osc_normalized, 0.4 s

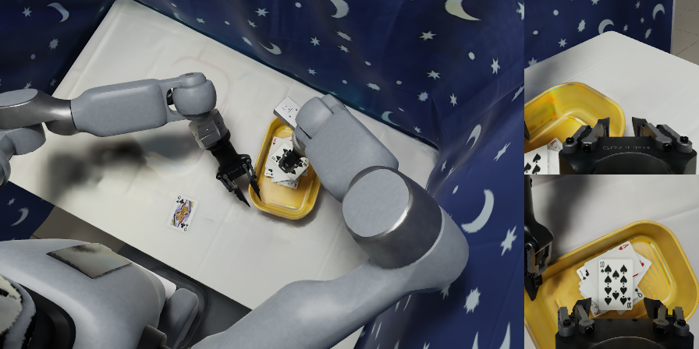R 458 -176 94, 0 9 -100, 96 -28 -3, 69. L 323 -132 60, -40 -72 -57, -80 58 -16, 30. Camera 192 -219 1152, 18 9 -98, 45 -89 0

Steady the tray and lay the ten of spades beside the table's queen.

[-0.002, 0.002, 0.000, 0.000, 0.000, 0.000, -0.33, 0.007, 0.005, 0.000, -0.002, 0.003, 0.000, 0.77]
